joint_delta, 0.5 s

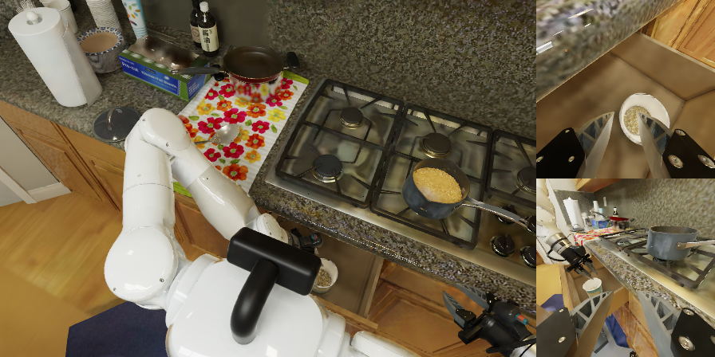R joints 107 -35 -164 -105 91 -43 57, 289 -353 86, 56 72 -41, 79 -62 0, 35. L joints -6 -54 44 -133 -105 5 43, 311 -45 -102, 38 -47 -79, -77 -64 1, 35. Camera -99 -67 886, 51 24 -83, 42 -91 0

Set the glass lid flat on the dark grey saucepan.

R500500500500500500500501 L433554427437416570515501
